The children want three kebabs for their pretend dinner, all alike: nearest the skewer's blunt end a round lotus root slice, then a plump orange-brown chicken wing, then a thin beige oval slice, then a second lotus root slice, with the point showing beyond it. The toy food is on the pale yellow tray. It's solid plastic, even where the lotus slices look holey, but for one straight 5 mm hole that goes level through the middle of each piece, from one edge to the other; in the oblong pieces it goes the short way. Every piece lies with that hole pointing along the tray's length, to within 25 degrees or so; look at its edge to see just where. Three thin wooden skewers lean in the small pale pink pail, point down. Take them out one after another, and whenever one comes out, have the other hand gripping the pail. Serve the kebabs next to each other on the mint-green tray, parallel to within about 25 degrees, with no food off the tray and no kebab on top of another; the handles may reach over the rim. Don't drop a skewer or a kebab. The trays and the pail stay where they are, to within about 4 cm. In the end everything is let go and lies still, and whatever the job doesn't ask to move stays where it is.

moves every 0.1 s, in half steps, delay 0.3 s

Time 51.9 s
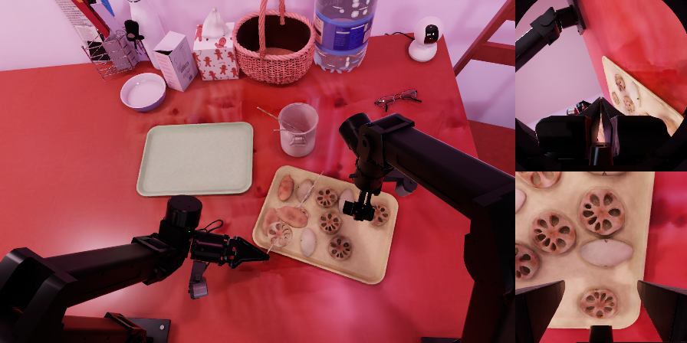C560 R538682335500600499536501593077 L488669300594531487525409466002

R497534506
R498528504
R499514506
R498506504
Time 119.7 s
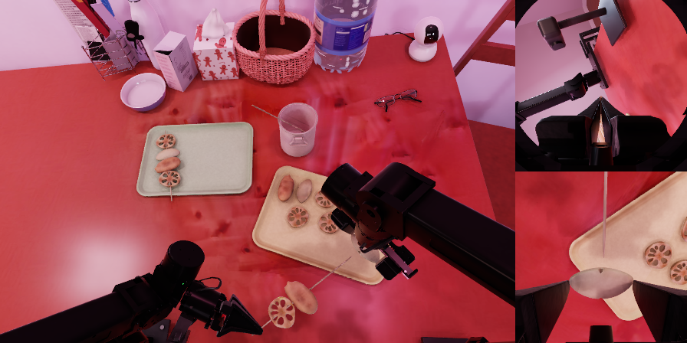C560 R534662301509599506443500582068 L484668266586530459513409460001

hold
R496500496507504493500
R490498495513510487500
R494498497509508489500
R500500500504506496500
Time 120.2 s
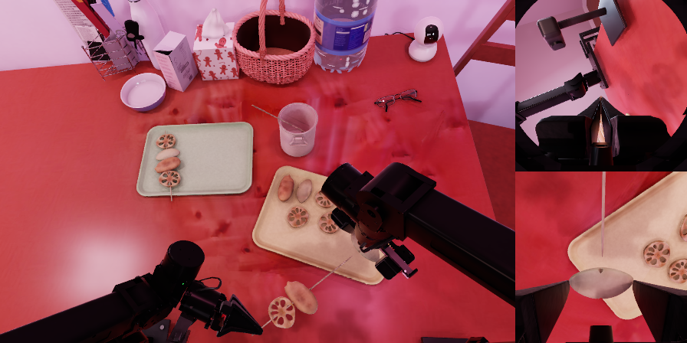C560 R534662301510599507444500583068 L484668266586530459513409460001

R500500498
R496502496
R498502496
hold
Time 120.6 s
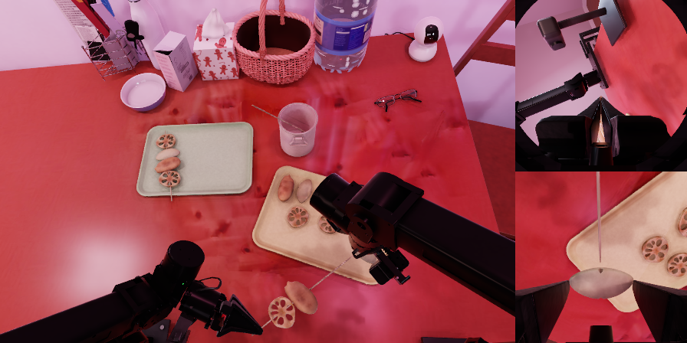C560 R533661300514598512446498584068 L484668266586530459513409460001

hold
hold
R500502498
R498504496
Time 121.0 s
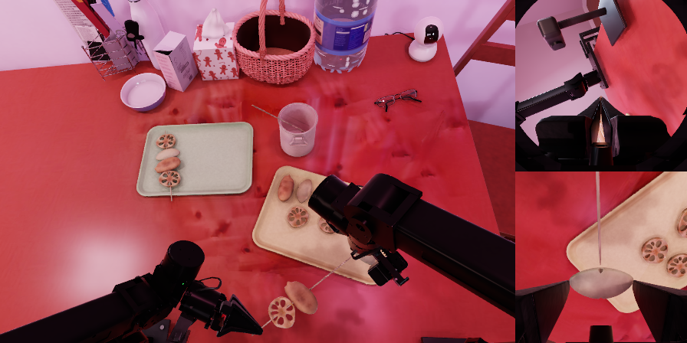C560 R532661300514598512447497585068 L484668266586530459513409460001

R498504496
R498502498
R498500498
R498500498
R498500498
R496500498
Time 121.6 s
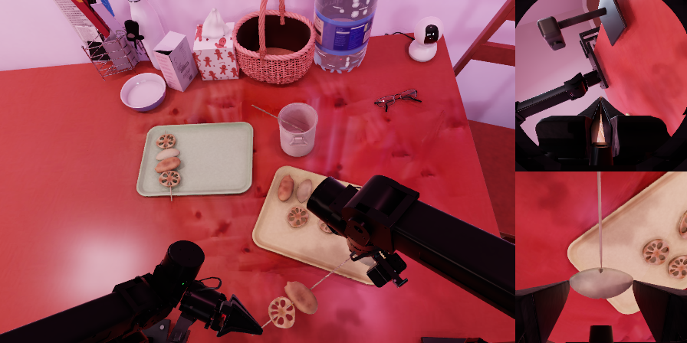C560 R532662300515598512447498585068 L484668266586530459513409460001

R496500498
R496500498
R496500498
R494500497
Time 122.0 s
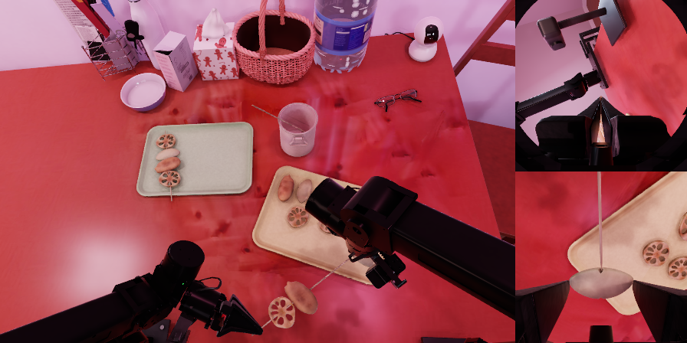C560 R532662299515598512447498585068 L484668266586530459513409460001

R490500495
R487500493
R492500495
R496500498
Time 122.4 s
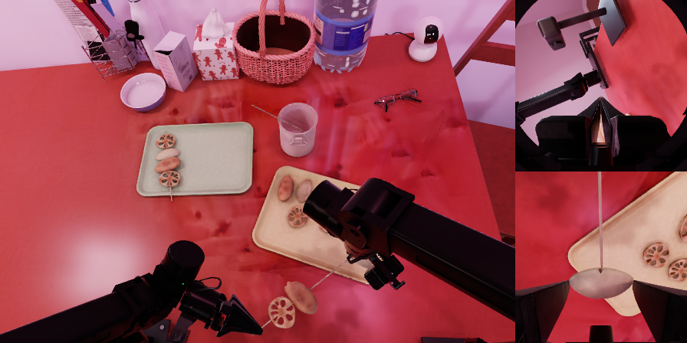C560 R531662299515598512447498584068 L484668266586530459513409460001

hold
hold
R477500484
R453504470
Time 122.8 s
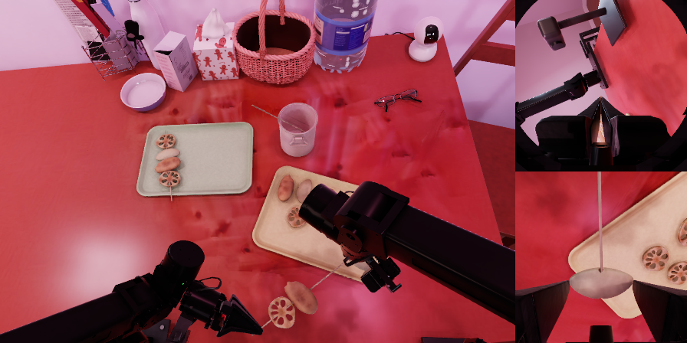C560 R530662298515598512447498585068 L484668266586530459513409460001

R432508454
R425510448
R434510452
R444508457
R470504475
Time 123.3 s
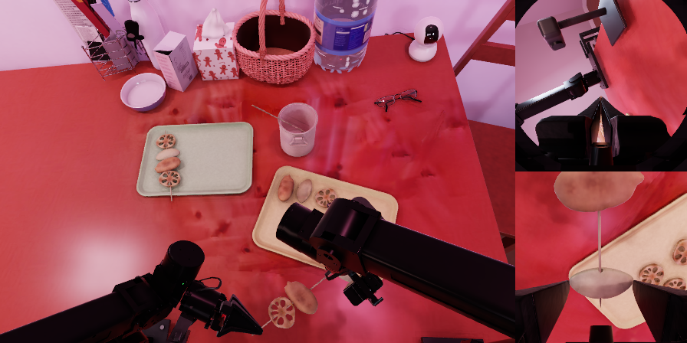C560 R520664292515598513445497584068 L484668266586530459513409460001

R489502487
R499500494
R500500496
R500500496
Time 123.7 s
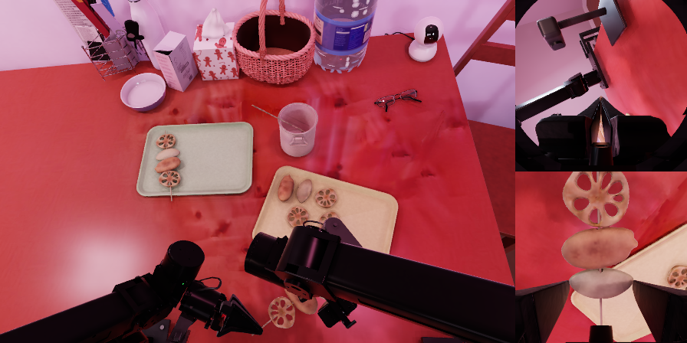C560 R511665286515598513446497584068 L484668266586530459513409460001

R502500496
R502500496
hold
hold
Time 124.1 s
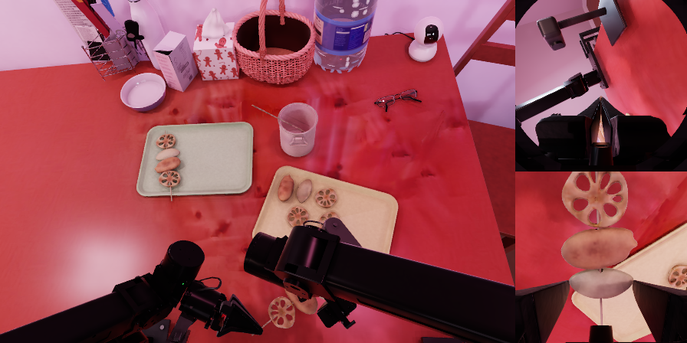C560 R511665286515598513447497584068 L484668266586530459513409460001

hold
R500500498498500498514
R500500498498500500511
R500500500500500500506
hold
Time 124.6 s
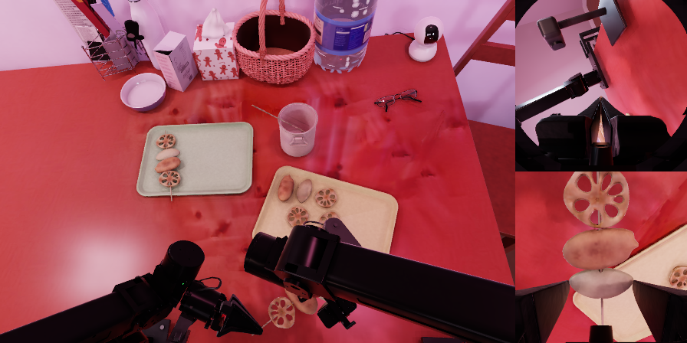C560 R511665285515598512447498585070 L484668266586530459513409460001

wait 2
R500478502
R500456504
R504456526500522502500
R510468547499540506500
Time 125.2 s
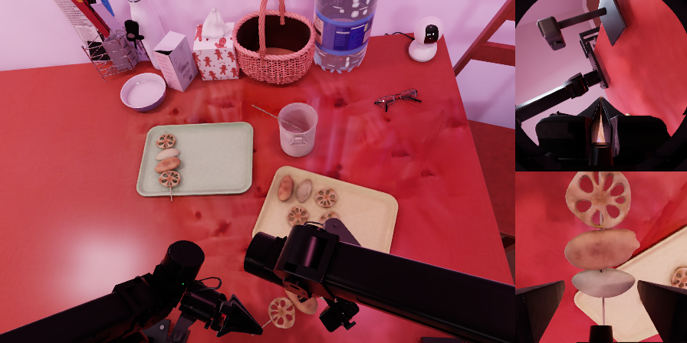C560 R511664285515598511447499585078 L484668266586530459513409460001

R512492563497556508500
R508504566497560510500
R506518574497562510500
R505524582497562512500
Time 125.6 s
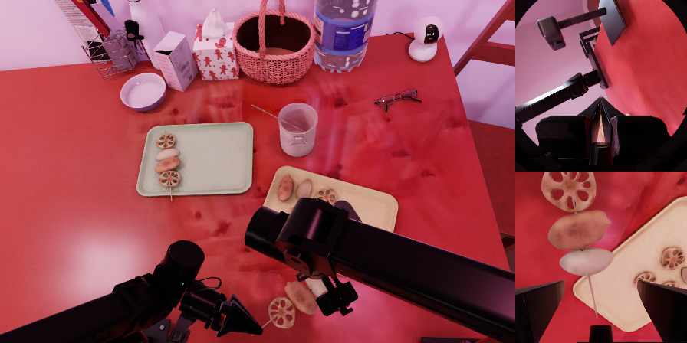C560 R511657292513599510462496592078 L484668266586530459513409460001

R508536592497562514500
R509544598499560514500
R509550600499558514500
R509552598499554514500
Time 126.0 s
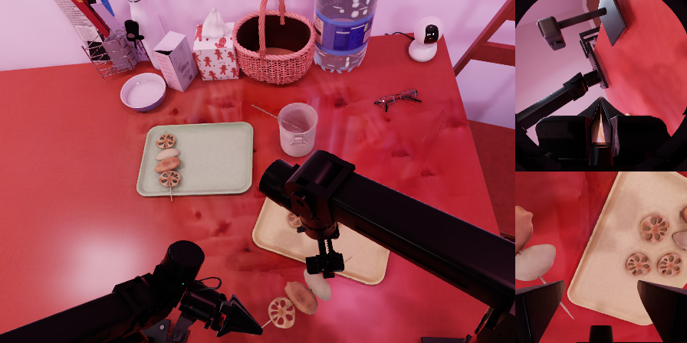C560 R513661307510599503501497600078 L484668266586530459513409460001

R505544582499546512500
R502536566499536508500
R497518532499520506500
R497508510498508504500
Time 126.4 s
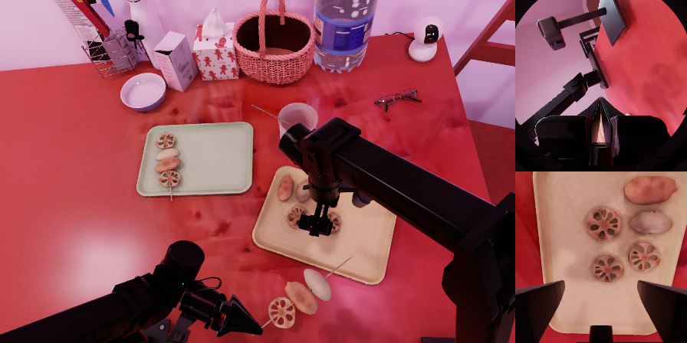C560 R516670326503600501536498593078 L484668266586530459513409460001

R496502498
R496502500
R496502500
R496502498
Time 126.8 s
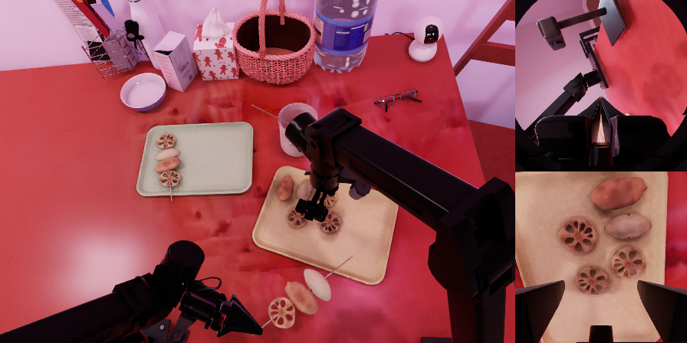C560 R517674332501600500547499588078 L484668266586530459513409460001

hold
hold
hold
R513520487500500500495
R524538474500500500495
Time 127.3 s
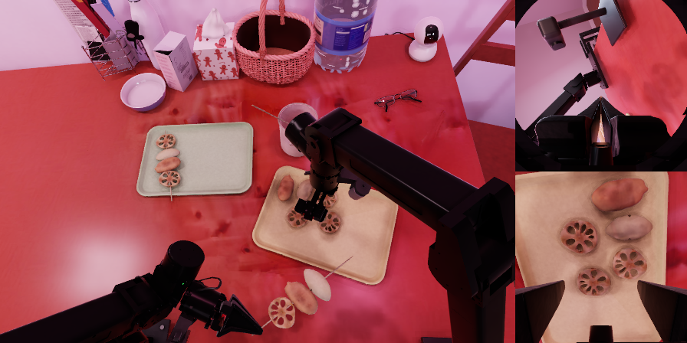C560 R516674332500600500547500588078 L484668266586530459513409460001

R531548467500500500493
R528550471504498502494
R517550484
R506548499
R499536506
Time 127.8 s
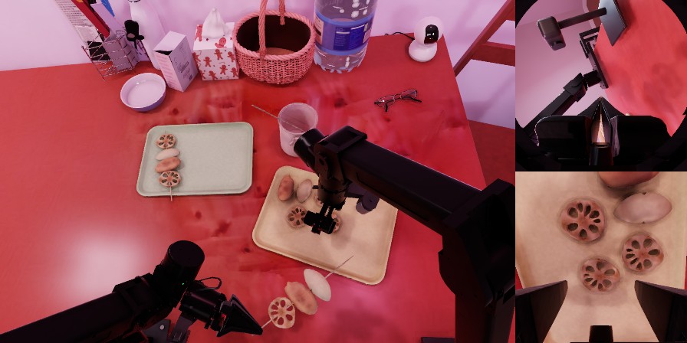C560 R521682326501600498548501588071 L484668266586530459513409460001

R500532504
R500516502
R502506500
hold
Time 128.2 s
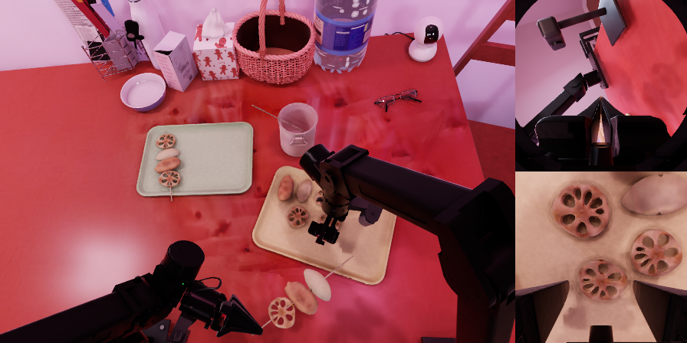C560 R523690325500600500548500588069 L484668266586530459513409460001

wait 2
R502500500500500498495
R502500500500500498495
R502500500500500500493
R502500500500500498493
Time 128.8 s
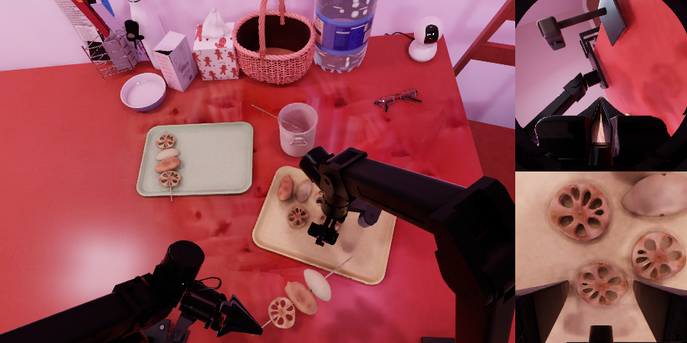C560 R523692325500600500548500588068 L484668266586530459513409460001

R502500500500500500493
R502500500500500500493
R500500500500500500493
R500500500500500500493
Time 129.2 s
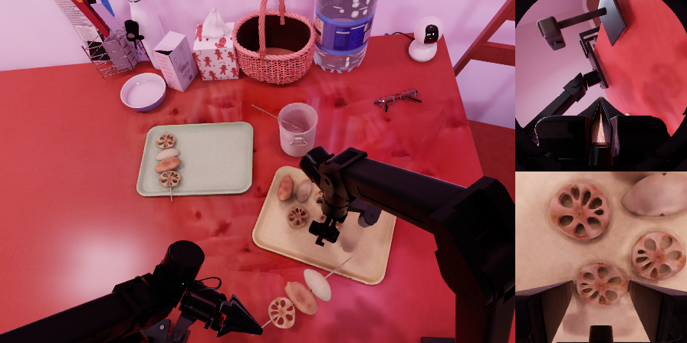C560 R523692325500600500548500588058 L484668266586530459513409460001

R500500500500500500495
R500500500500500500495
R500476498500498500506
R502452498
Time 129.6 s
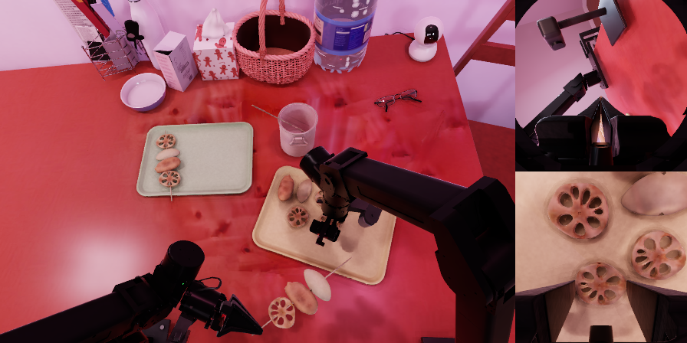C560 R523692325500600500548500588054 L484668266586530459513409460001

R509434489500480498500
R520430478500464496500
R529436467499448492500
R533442467501438492500
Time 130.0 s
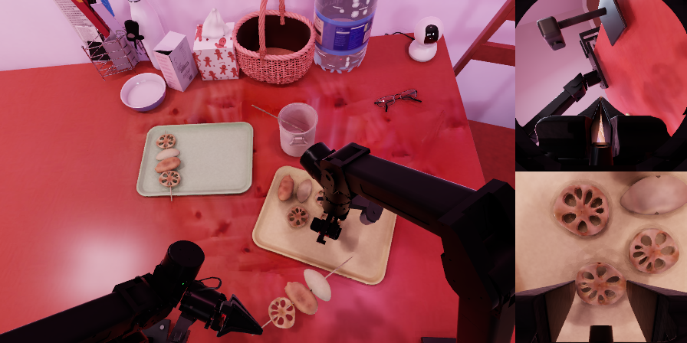C560 R523687325500600500546500589054 L484668266586530459513409460001

R535448463501434490500
R535450461499432490500
R533452461499432490500
R533452459501432490500
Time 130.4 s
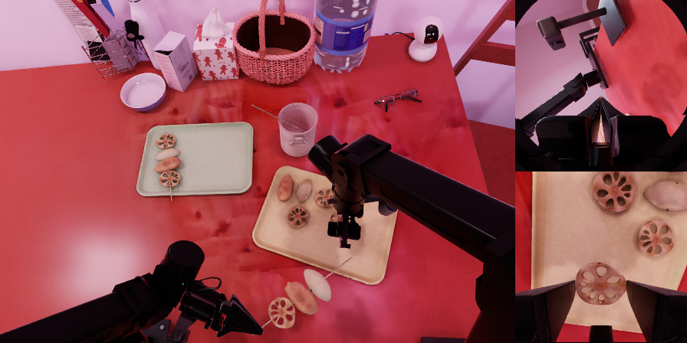C560 R528675319503600501516499599054 L484668266586530459513409460001

R530458453501432492500
R528462449501432492500
R508474455501448492500
R491484461501464494500
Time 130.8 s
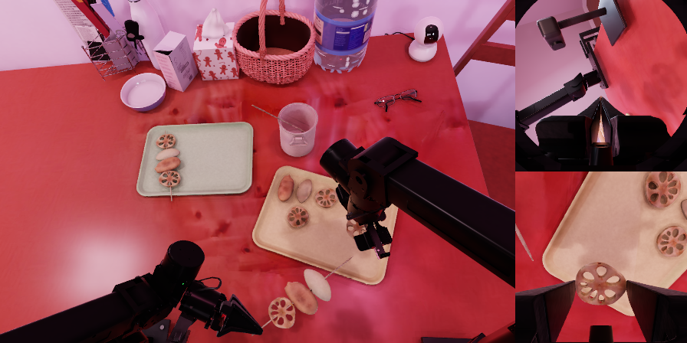C560 R534665312507600503474499596054 L484668266586530459513409460001

R490494479502482498500
R497496494502494500500
R502498504
R500498504
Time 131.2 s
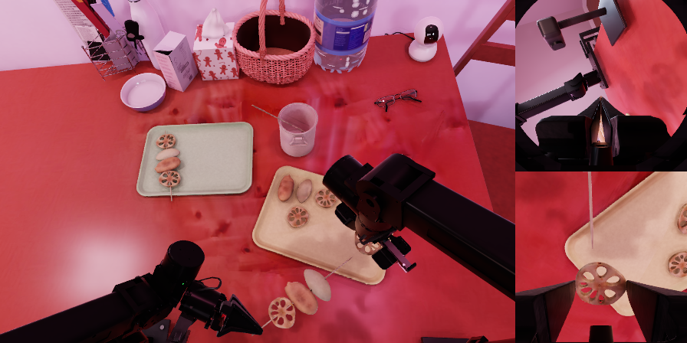C560 R535661303509599505446501584054 L484668266586530459513409460001

R500498504
R500496504
R500498504
hold
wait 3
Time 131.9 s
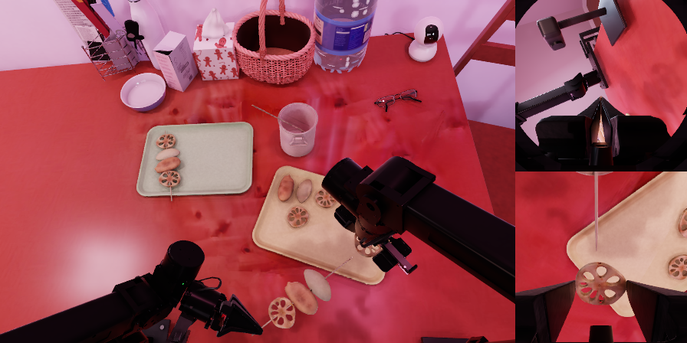C560 R535661303509599506445500583054 L484668266586530459513409460001

hold
R497500492500502498500
R495502484500504498500
R497502486
R499500492
R497500494
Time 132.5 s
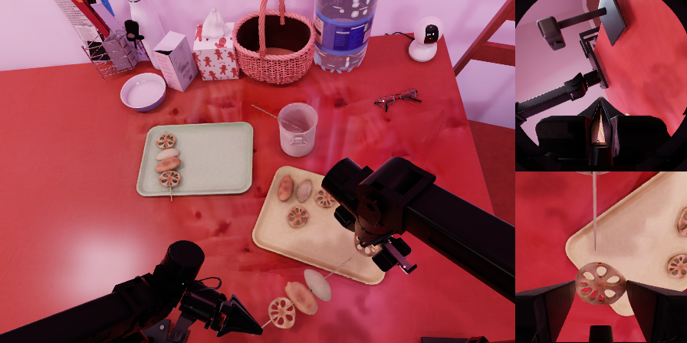C560 R535661303510599506445500584054 L484668266586530459513409460001

R495500492
R495500494
R500500496
hold
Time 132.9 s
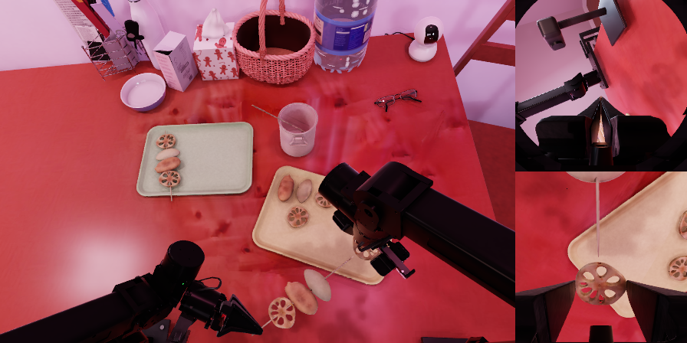C560 R534661301510599507446500584054 L484668266586530459513409460001

hold
hold
hold
hold
hold
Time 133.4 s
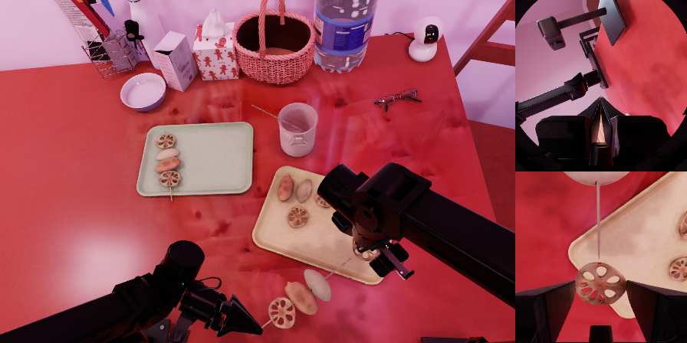C560 R534661301510599506446500584054 L484668266586530459513409460001

hold
R498502498
R496502498
R496502498
hold
R496502498
R496502498
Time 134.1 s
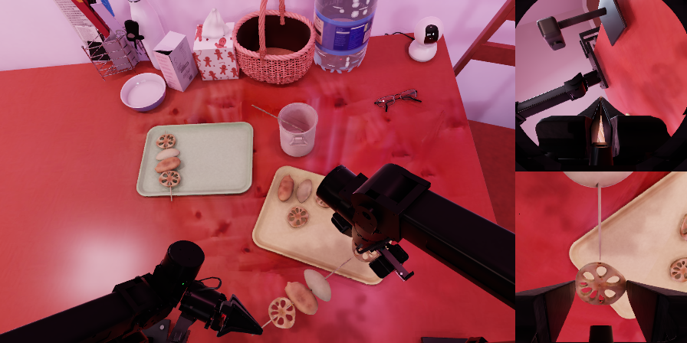C560 R533661300510599506446500584054 L484668266586530459513409460001

R496502498
hold
R496502500
R496502500
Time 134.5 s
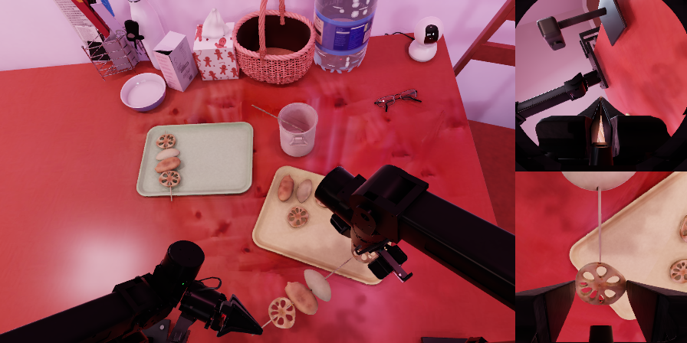C560 R533661300510599506446500584054 L484668266586530459513409460001

R496500498
R496500498
R494500499
R494500497
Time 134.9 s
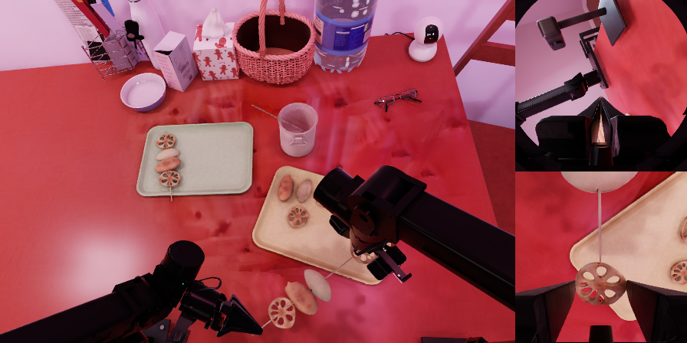C560 R532661300511599506446501584054 L484668266586530459513409460001

R490502495
R487502493
R492502497
R496500498
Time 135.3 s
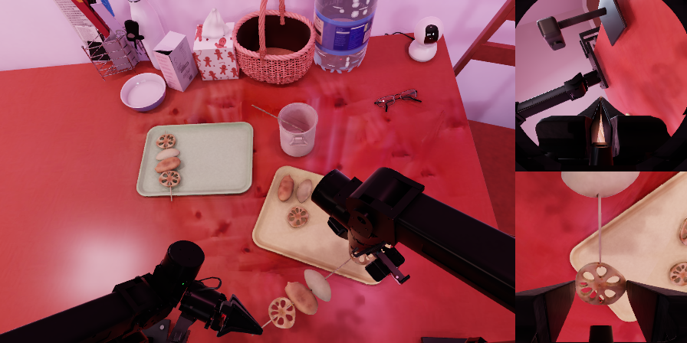C560 R531661299510599506446500584054 L484668266586530459513409460001

hold
hold
R475504484
R451508468
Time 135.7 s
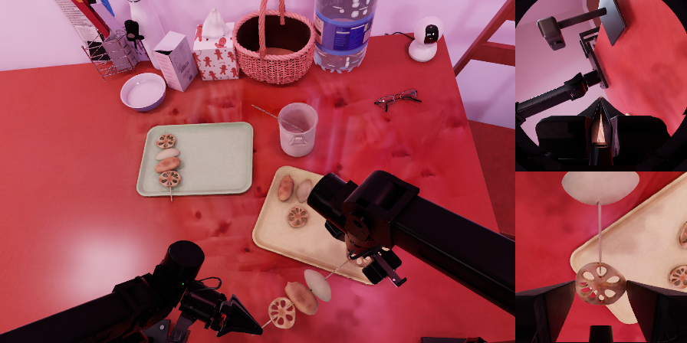C560 R530662298511599506446501584054 L484668266586530459513409460001

R440510461
R443508463
R464504477
R485502491
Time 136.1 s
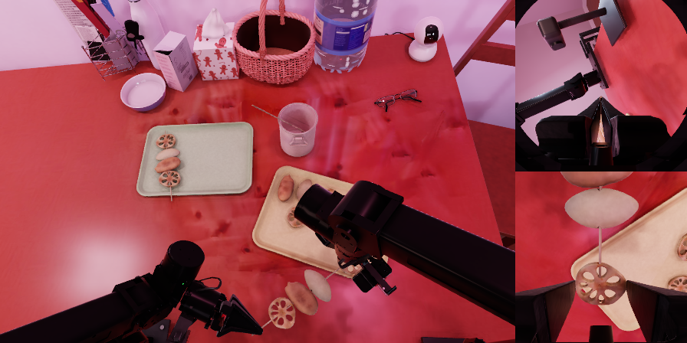C560 R525663294511599506445501583054 L484668266586530459513409460001

hold
hold
hold
R498502498498502500534
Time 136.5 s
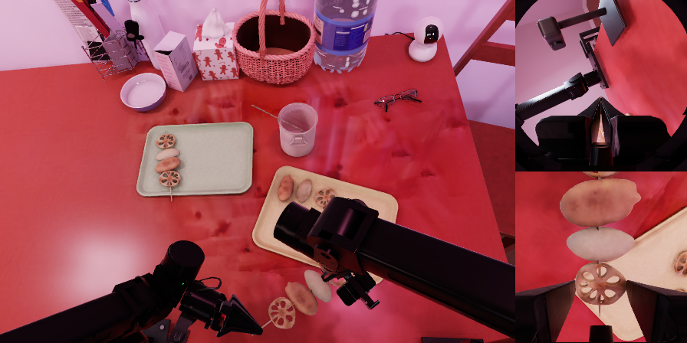C560 R519663291511599507446500584054 L484668266586530459513409460001

R498502500500500500534
R500500500500500500522
R500500500500500500505
hold
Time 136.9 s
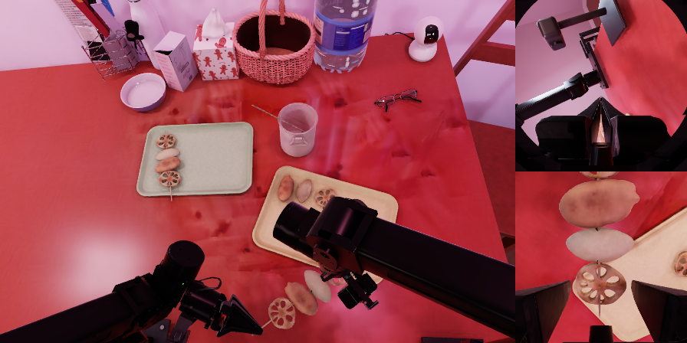C560 R519663291511599506446500584074 L484668266586530459513409460001

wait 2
R500474502
R502450502502498500500
R509456531514478497500
R515472559526460494500
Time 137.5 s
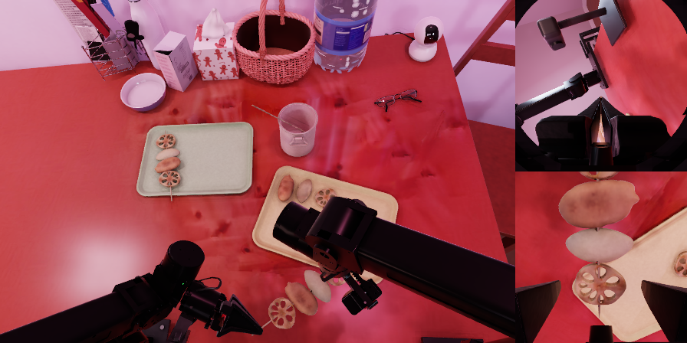C560 R518663291511599506446500584087 L484668266586530459513409460001

R517488583536448493500 L489502533501486508499
R514494589540442495500 L476504566501474514499
R512498593542440494500 L464506594504462520499
R508496596544438494500 L457508602506458524499
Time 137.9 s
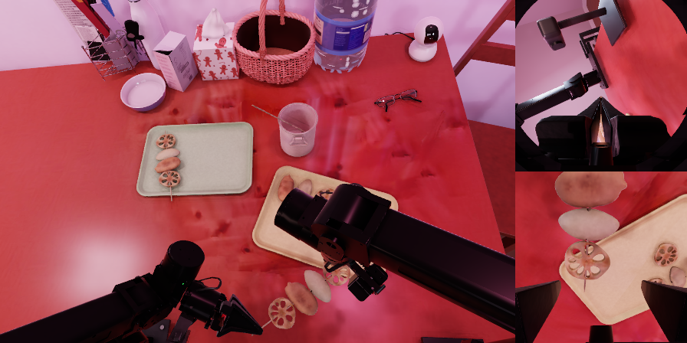C560 R520656297509598517435493575087 L484668267586531460514409460001

R504494596544438496500 L453510609506456526499
R504492596544438496500 L453510610504456526499
R501496598544440496500 L454508612504456526499
R497498599544438496500 L454506614506456526499
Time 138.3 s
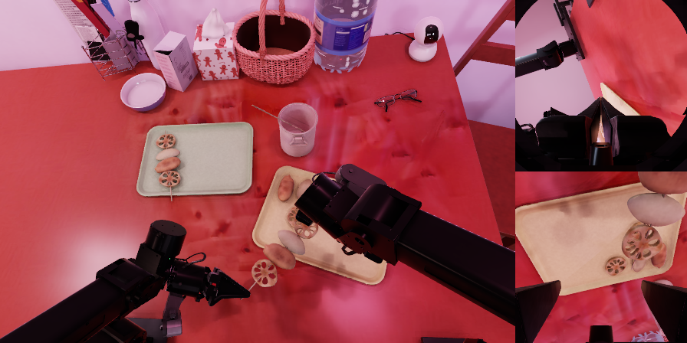C560 R523657313501591541412481544087 L477668286589543485536413465001

R491504601544436496500 L454506614504454526499
R489506601546436498500 L454506616504452526499
R485518606546436498500 L452504621506452526499
R483526608546436498500 L451504623506450526499
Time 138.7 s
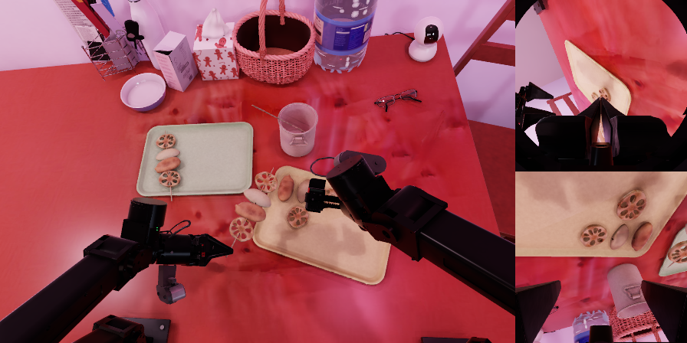C560 R525659330485580559403478505087 L469670307581557512558422477001

R481528608548436498500 L451504623506450526499
R481528606548436498500 L450504621506450526499
R477530606548440498500 L453514601506458522499
R473534605546442498500 L455524582504466518499
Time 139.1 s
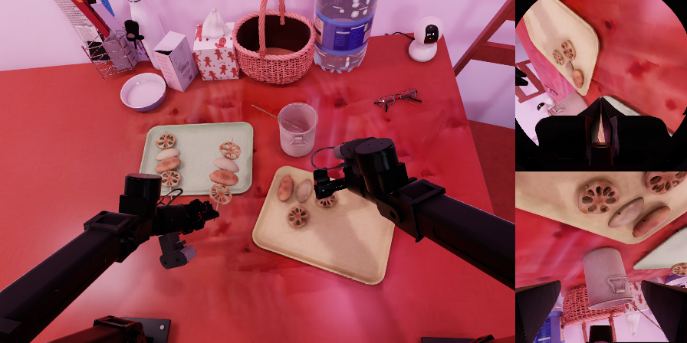C560 R525667349462566565408482465087 L460672330562570535575434497001

R465532577532462499500 L466540545501480508499
R460528550518480500500 L474546520498492502499
R470510525510490501500 L482544506
R485498509506494503500 L488538501498502498499
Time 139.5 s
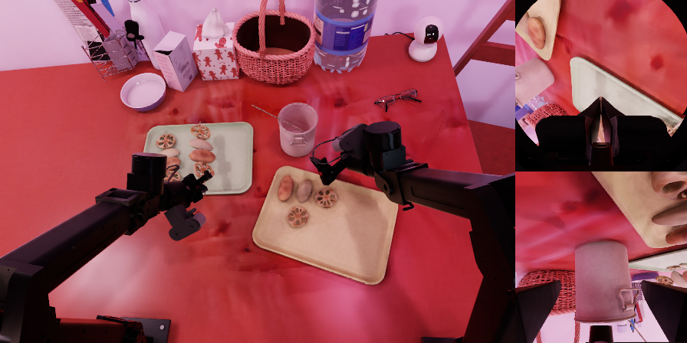C560 R522677369441552562425495434087 L451677346542577549582445516001

R494492505506496503500 L496526502
R496494504506498501500 L500520502
R496494502 L502510502
R496496502 L502504502
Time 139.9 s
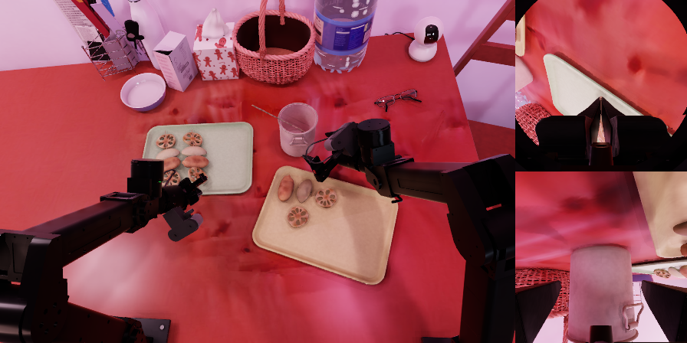C560 R518680373438549561429498429087 L446686348539578548581446521001

hold
L504500500
L504500500
L504500500
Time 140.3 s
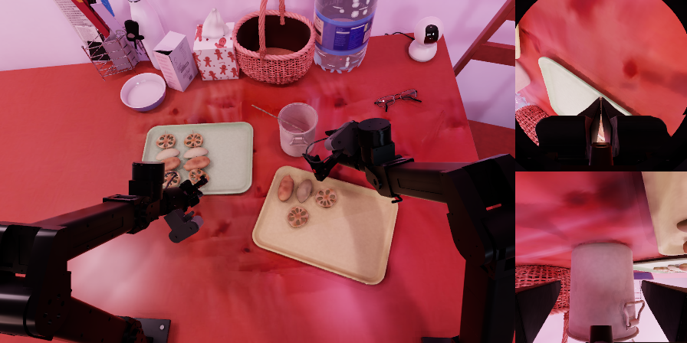C560 R518680373438548562429499429087 L447687348540578548581446520001

hold
hold
hold
hold
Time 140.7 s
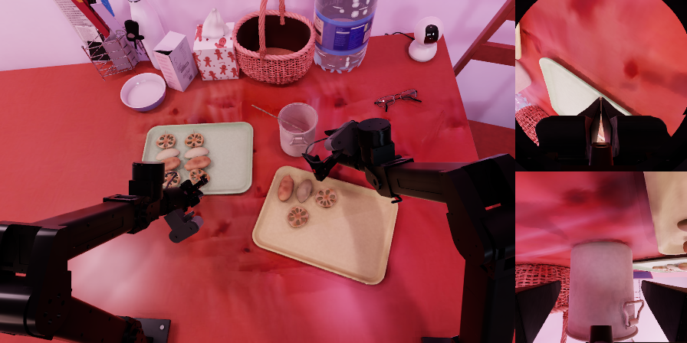C560 R518680373437547562430500429087 L447687348541578548581445520001

hold
R489504509 L500500500500500500523
R480508520 L500500500500500500523
R480506522 L488482499498500500516
R486504519 L476464496
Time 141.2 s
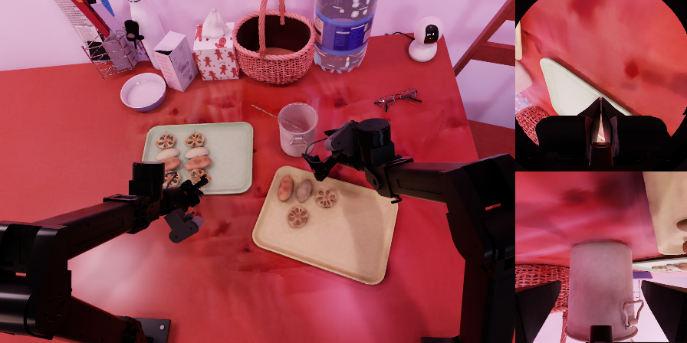C560 R517680374437547562430500429087 L447687348541578548581445519004

R491504517 L486452501495486484500
R495502514 L504456504491472471500
R493502513 L521460508486462459500
R491500515 L527460514486456453500
